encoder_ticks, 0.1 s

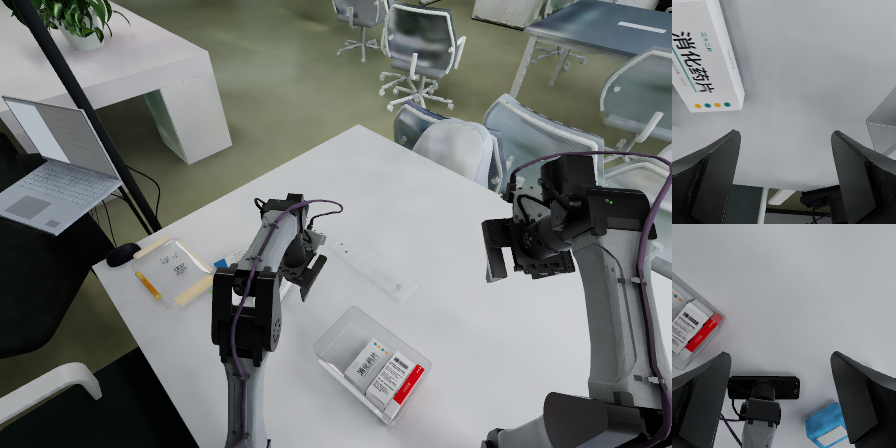R joints -10 85 109 -88 -5 -10, 271 -269 309, 45 1 -90, 3 -100 0, 83. L joints -10 124 111 -74 2 20, 394 169 99, 4 -5 -100, -49 -87 2, 74. Camera -96 73 837, 70 -2 -72, -4 -100 -1
1932,3020,3291,1047,1989,1929,83,1938,3463,3310,1205,2074,2273,74

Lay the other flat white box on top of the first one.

1932,3020,3291,1047,1989,1929,84,1984,3506,3369,1225,2058,2309,75
